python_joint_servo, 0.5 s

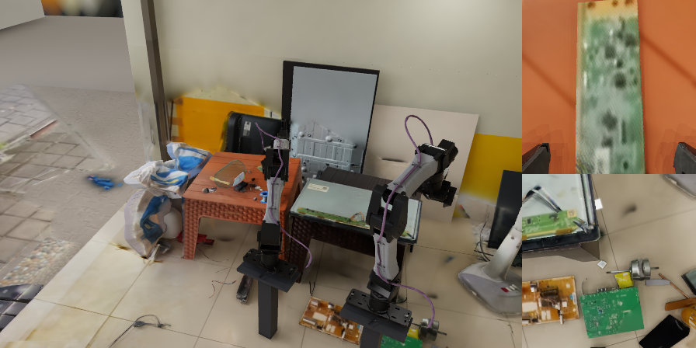R joints -14 75 90 -77 -7 -12, 280 -248 259, 47 1 -88, 1 -100 0, 90. L joints 25 152 141 -49 -21 -33, 536 516 31, 27 52 -81, 89 -45 1, 62. Camera -1042 -399 1039, 74 45 -49, 52 -85 0
right.servo_j([-0.241, 1.305, 1.564, -1.349, -0.119, -0.213])
right.gripper.move(0.090)
left.servo_j([0.432, 2.651, 2.453, -0.858, -0.370, -0.575])
left.gripper.move(0.062)

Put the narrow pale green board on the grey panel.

left.servo_j([0.438, 2.665, 2.441, -0.843, -0.352, -0.578])
